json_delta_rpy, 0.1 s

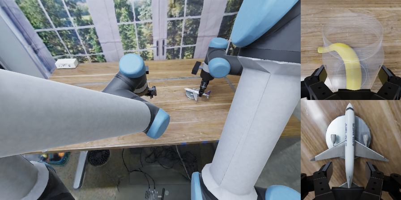R 581 -290 49, 1 0 -100, 86 -52 0, 54. L 484 63 127, 43 -7 -90, -4 -100 6, 83. Camera -2 55 616, 69 -5 -72, -8 -100 -1

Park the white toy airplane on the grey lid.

{"right": {"position": {"x": -0.3, "y": 0.0, "z": 5.9}}, "left": {"position": {"x": -1.9, "y": 1.2, "z": 3.3}, "rotation": {"roll": -0.1, "pitch": -0.3, "yaw": -0.2}, "grip": 0.76}}
